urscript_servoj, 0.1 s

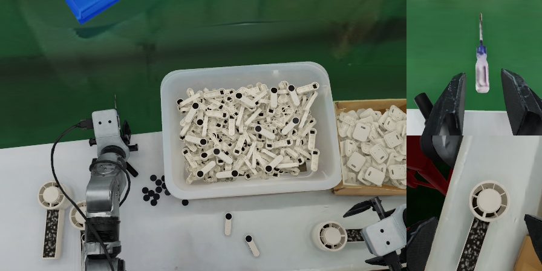R joints -32 -97 76 28 44 -64 73, 131 -294 111, -16 53 -83, 96 27 -1, 80. L joints -37 11 2 24 -14 43 7, 421 156 1, 77 1 -64, 3 -100 2, 29. Camera 149 -11 867, 26 -2 -97, -10 -100 0
servoj([-0.5657, -1.6949, 1.3291, 0.4938, 0.7707, -1.1125, 1.2814]) # right
rq_move(6) # right
servoj([-0.6388, 0.1910, 0.0264, 0.4245, -0.2370, 0.7434, 0.1212]) # left
rq_move(165) # left

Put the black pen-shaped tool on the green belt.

rq_move(3) # right
servoj([-0.6539, 0.1829, -0.0034, 0.4162, -0.2236, 0.7622, 0.1220]) # left
rq_move(163) # left
